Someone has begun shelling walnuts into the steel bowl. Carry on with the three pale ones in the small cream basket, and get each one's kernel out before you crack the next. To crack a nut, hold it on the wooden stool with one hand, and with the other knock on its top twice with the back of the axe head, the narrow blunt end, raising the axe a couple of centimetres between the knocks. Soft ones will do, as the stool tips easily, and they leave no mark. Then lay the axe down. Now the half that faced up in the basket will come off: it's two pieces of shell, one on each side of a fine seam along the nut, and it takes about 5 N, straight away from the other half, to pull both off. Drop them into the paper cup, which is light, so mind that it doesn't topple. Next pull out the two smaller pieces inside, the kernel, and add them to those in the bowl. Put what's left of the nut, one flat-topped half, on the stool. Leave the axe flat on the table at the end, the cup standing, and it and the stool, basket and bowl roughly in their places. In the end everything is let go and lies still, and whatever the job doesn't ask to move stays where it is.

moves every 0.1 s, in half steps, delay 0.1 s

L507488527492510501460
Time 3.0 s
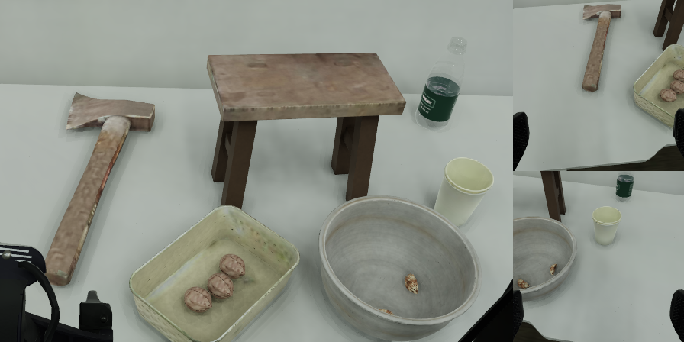C542 R612615356479549585596495526100 L466615338495552585600500506100

L516478552481522504460
L516472554483522504470
L521472563487524505489
L526476571485524506500
L528480572487524507500
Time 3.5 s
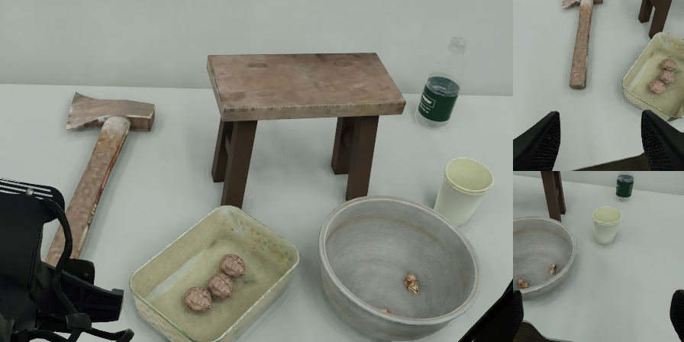C542 R612615356479549585596495526100 L470613348505565576600502492054

L534486574487524507500
L544494577487524505500
L545498580487524505500
L548504578487522507500
L552512576487522507500
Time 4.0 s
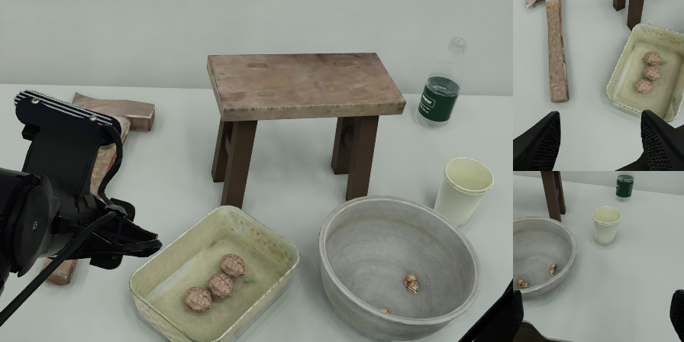C542 R612615356479549585596495526100 L477613361513574566597504476054

L558516573487524507500
L540510553494518503500
L543516549496518504500
L551524552493518505500
L562532559491520505500
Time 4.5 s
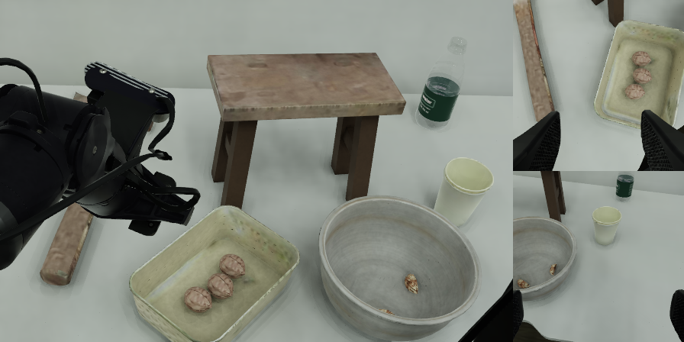C542 R612615356479549585596495526100 L485618372518581556593506463054

L547520546496516504500
L546526541496514504500
L550534540495516506500
L559544545493518505500
L544532535498514504500
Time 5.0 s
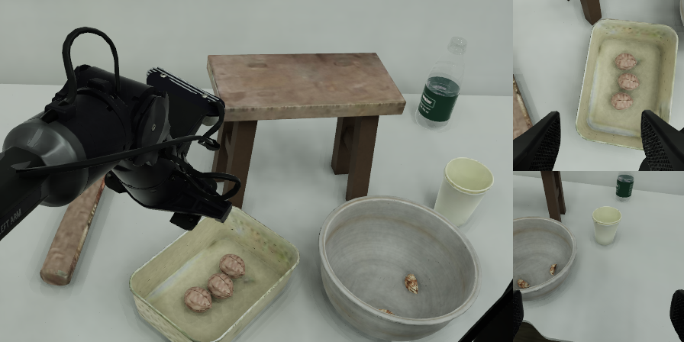C542 R612615356479549585596495526100 L495627380520586546588505452054

L543536533498514504500
L547546531498514504500
L555558534496516504500
L541540527498512502500
L536546522500512502500
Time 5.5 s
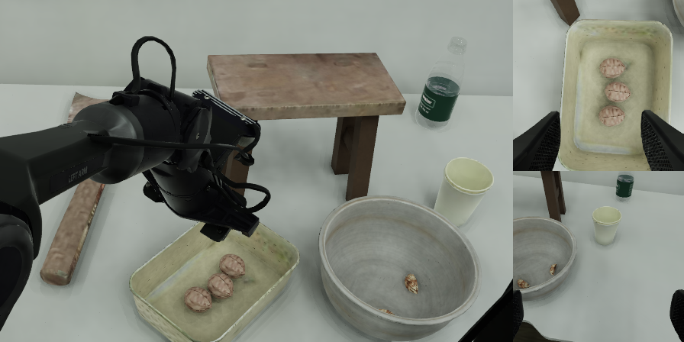C542 R612615356479549585596495526100 L504639386520590539582506444054

L534556518500510502500
L536568518500510502500
L527556511500508502500
L516552504
L508548499
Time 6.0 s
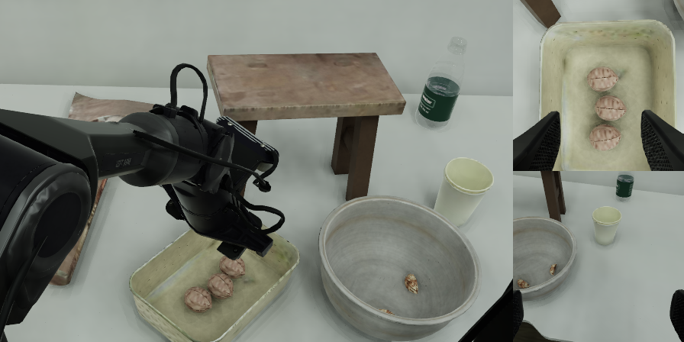C542 R612615356479549585596495526100 L509649389521591537580506440054

L504546496
L504540496
L504532498
L504528498
L504524498
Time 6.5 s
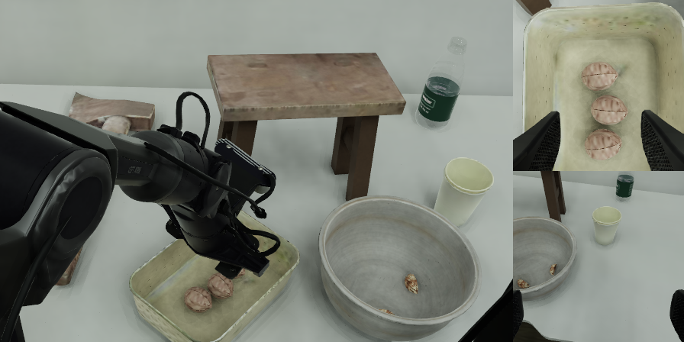C542 R612615356479549585596495526100 L509656388521591537579506439054

L504524498
L504524498
L502524498
L502518498
L502512498
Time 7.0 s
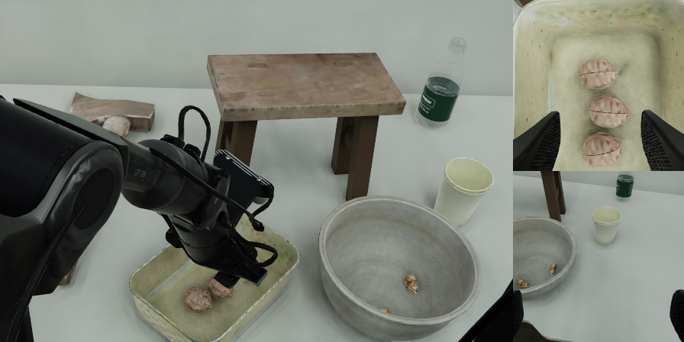C542 R612615356479549585596495526100 L509660388521591537579506439054

L502506498
L502506498
L502504498
L502504498
hold
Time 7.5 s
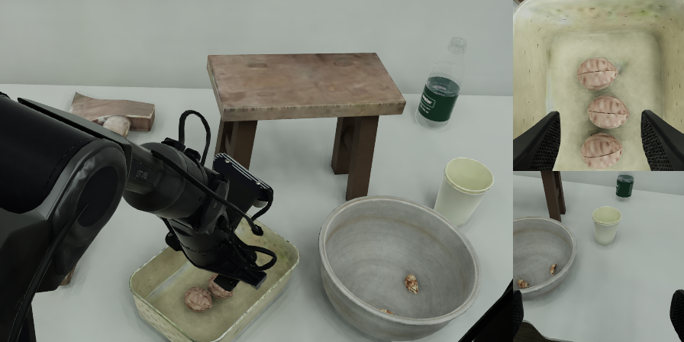C542 R612615356479549585596495526100 L509661388521590537579506439054

hold
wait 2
L506526503
L513552508
L511562507498498498500
L508556505
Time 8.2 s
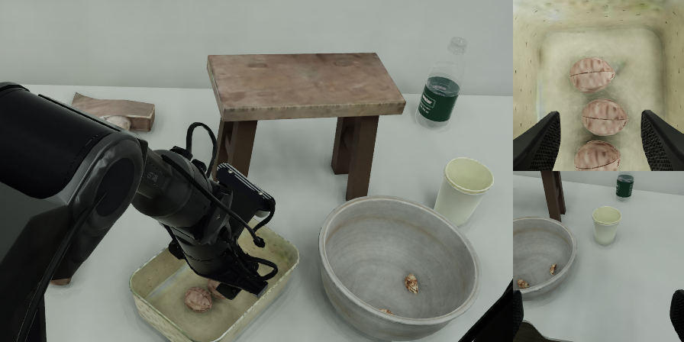C542 R612615356479549585596495526100 L511667389521591536579507438054

L502540504
L500530504
L500514504
L498506504
L498500504500498500475
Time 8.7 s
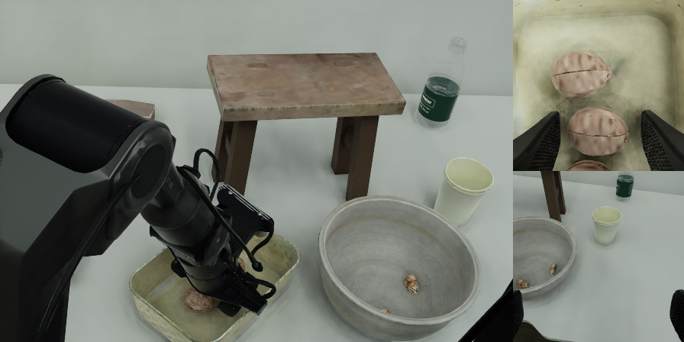C542 R612615356479549585596495526100 L512674389522591536578506438054

L496500502500498500475
L496500502500498500488
L496500502500498500493
L498500502500498500493
L498500502500500500493
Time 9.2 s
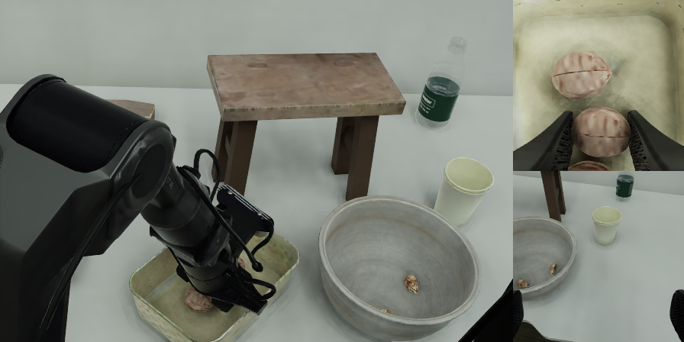C542 R612615356479549585596495526100 L512674389522591536579506439036

L498486502
L498474502
L498446500
L500420502
L503390506502498498490
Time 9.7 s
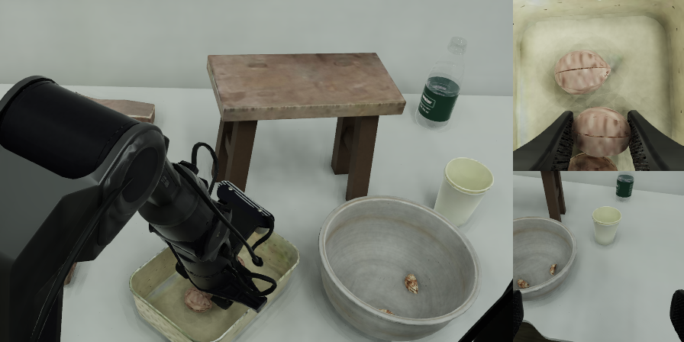C542 R612615356479549585596495526100 L511670388521591535578506438036

L505370509504500496490
L508360515507500495504
L510358519509500493500
L514360522509500491490
L516360522509500491490
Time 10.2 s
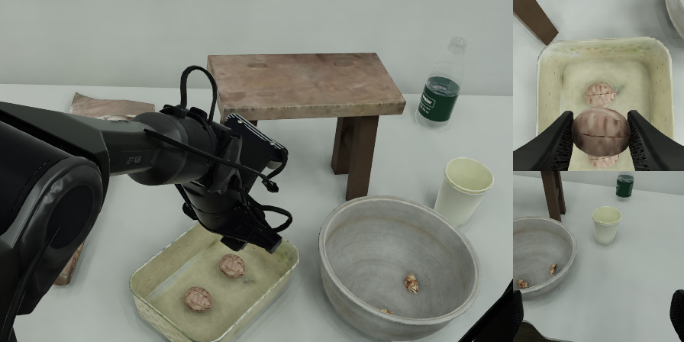C542 R612615356479549585596495526100 L512645392524589540579507439036

L516360522511502489504
L516358522511502489500
L511402511507502493490
L504444502
L500476496500500498504
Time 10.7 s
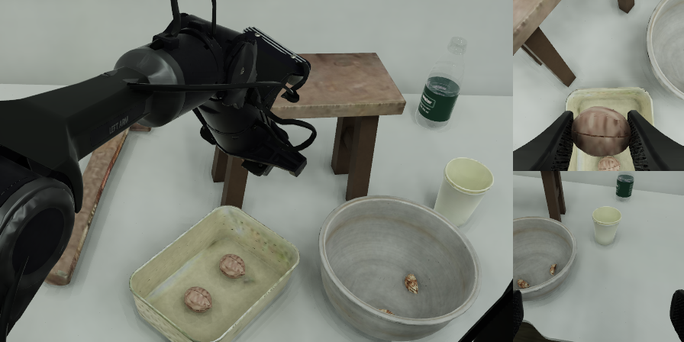C542 R612615356479549585596495526100 L516622397529584546579506439036

L501484494
L502484496
L500484498502502498490
L500486498
L502488498502500498504
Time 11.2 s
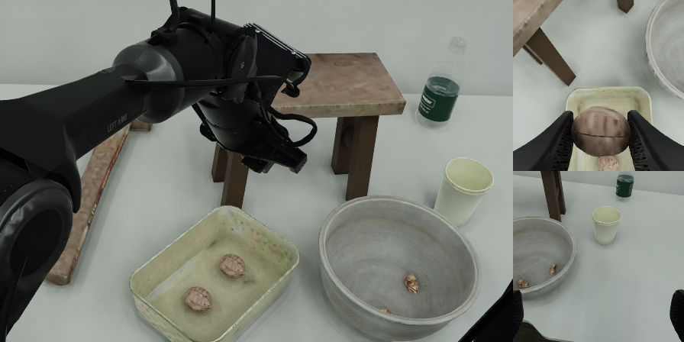C542 R612615356479549585596495526100 L516621397529584545579506439036

L502494498
L500498500500500498490
hold
L500500500500500500504
hold
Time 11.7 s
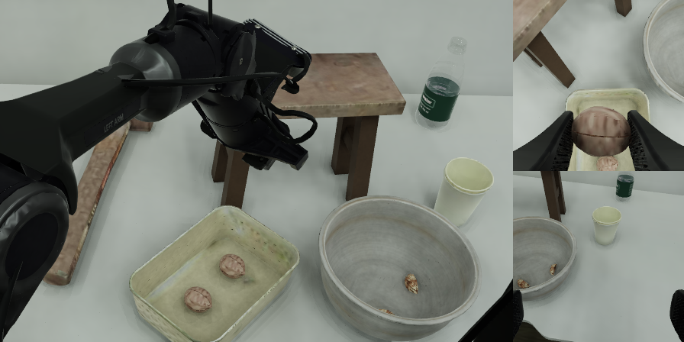C542 R612615356479549585596495526100 L516620397530584546579506439036

hold
L501500530498502502490
L503498561498502504490
L507502581495504506504
L509510583491504505500
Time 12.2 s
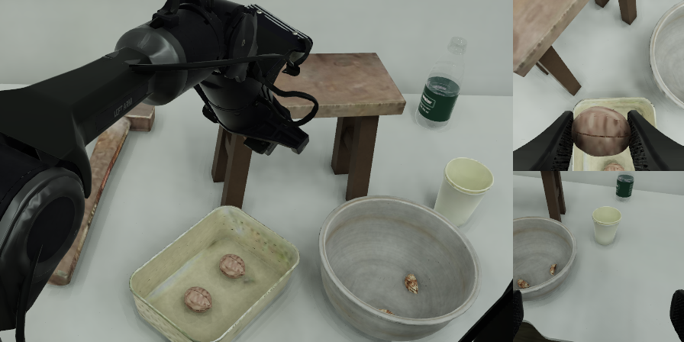C542 R612615356479549585596495526100 L516617405529584546578507438036

L509514583489504507490
L509512583489504505490
L509512583491506505504
L509512582491506505500
L509514582491506507490
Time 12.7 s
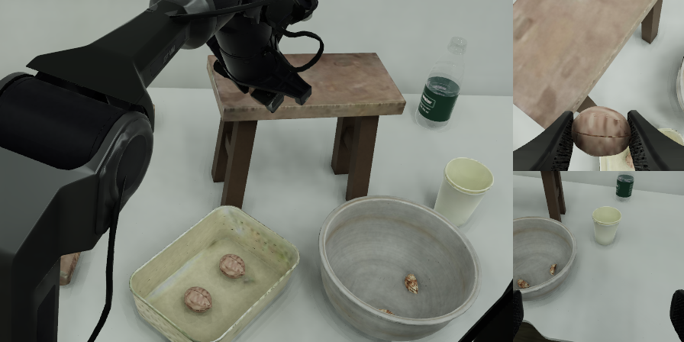C542 R612615356479549585596495526100 L518617422528586543577507436036

L512526572489504507490
L513538564487502509504
L510544539487502507500
L504546521489500507490
L499538506493500505490
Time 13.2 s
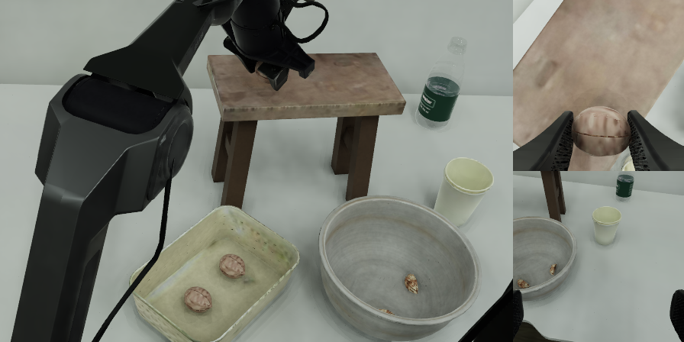C542 R612615356479549585596495526100 L520622436525589537575506434036

L500532504496500504504
L500524502
L500522502
R493482523502496502460 L500522502498500502490
R487464547504494502460 L500522504
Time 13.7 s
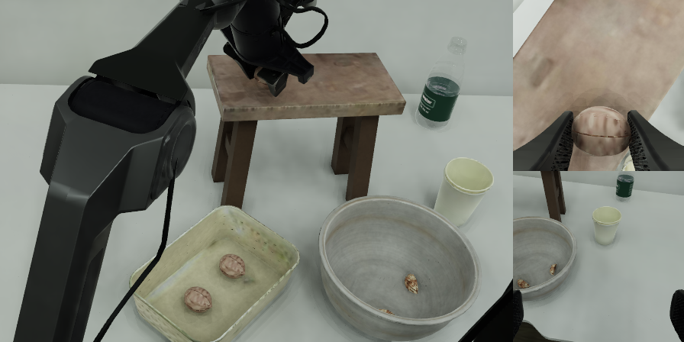C542 R612615356479549585596495527092 L520623436525590536575505434036

R482448566508492505464 L500520504500500502504
R486456553508494503483 L500516504
R482458554508494505494 L500514504500500502514
R479460564506494503500 L500508502500500502510
R471454575508492503500 L500506500500500502505
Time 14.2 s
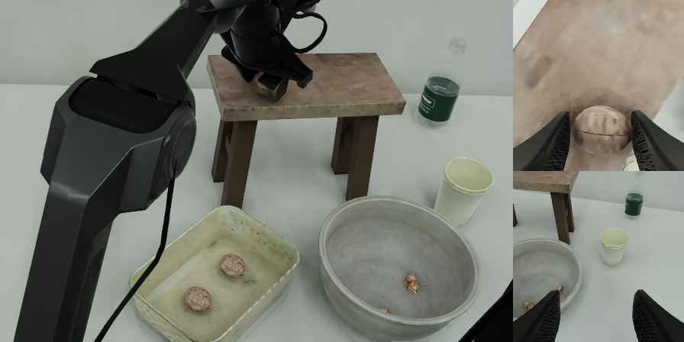C542 R608608365473546585595497532049 L520625436524590536575505434044

R479462558508496503500
R475466558508494503500 L502502500500500500512
R469470563508494503500 L502500498500500500512
R459468574508490503500 L502500498498500500505
R469474557508492503500
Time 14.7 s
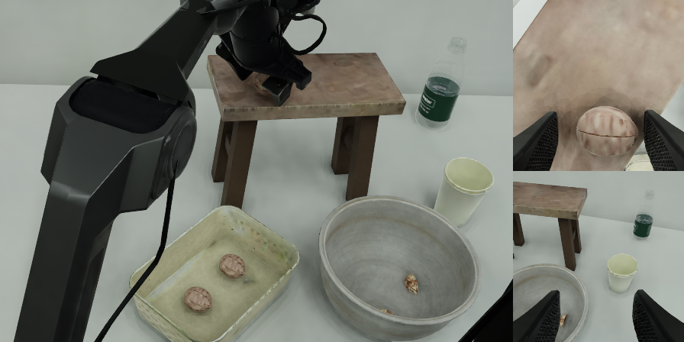C542 R602601379468542585593498537049 L520626436524590536575506435058

R462476556508492503500
R453480561508490505500 L502496498
R446480572508490505500 L502496498
R462484554506494503500
R456488551508492503500 L493486487
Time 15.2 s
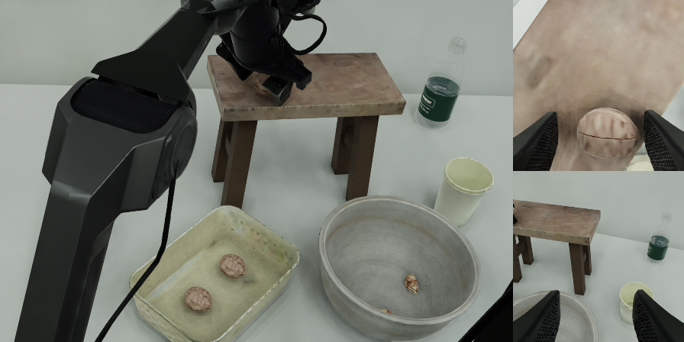C542 R594598390461538584590498543049 L520626437524590536575506434058

R446492554508490505500 L486472478500502498500
R435494563508490505500 L481460472
R450492547506492503500 L483462476
R447496544506492503500 L470466483502492496510
R438502547508490503500 L453472485502486496510
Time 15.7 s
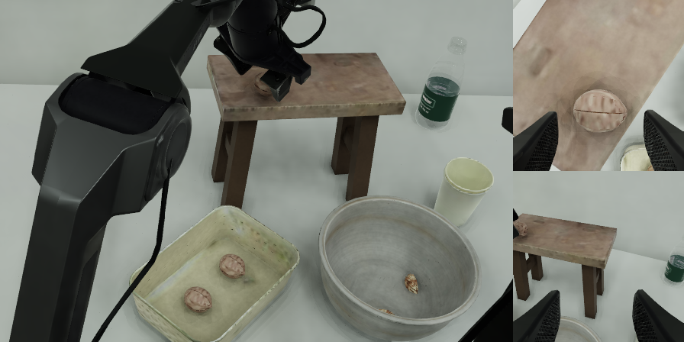C542 R584598399455535582588499548049 L518621433524590536575506434060

R428506552508488505500 L441470487505482494505
R445504540508492505500 L454472497507484495500
R444508536506490505500 L451478505509480493500
R435510537508490505500 L441484509509474493500
R423516540507486507500 L430486510509468493500
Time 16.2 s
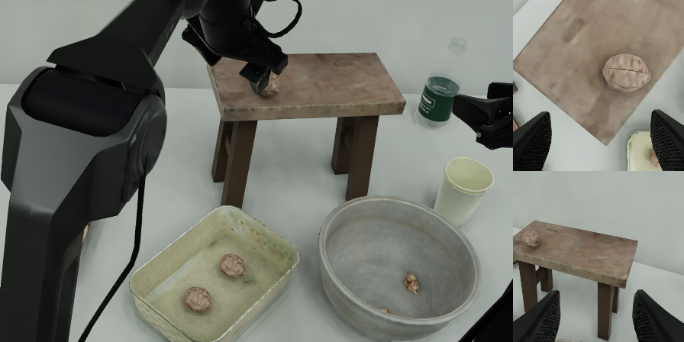C542 R572601407450533580585499553049 L509618431522590539581505441067

R442510530506490505500 L442486512507474495500
R437514523506488505500 L441486509509474495500
R429520522508486505500 L433488505509472493500
R419528525507486507500 L425488504511468493500
R439520519506490505500 L443486506511476495500
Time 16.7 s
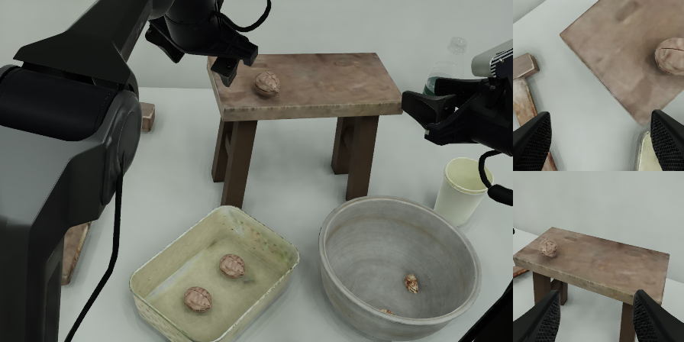C542 R559606412443529577580500560049 L498617431518588544590504456067

R438520517506490505500 L439490505511476495500
R432526516506490505500 L431496504511474495500
R422534517505488507500 L423500503511470493500
R442526514506490505500 L439498505509476495500
R448520516506492505500 L440512511509476495500
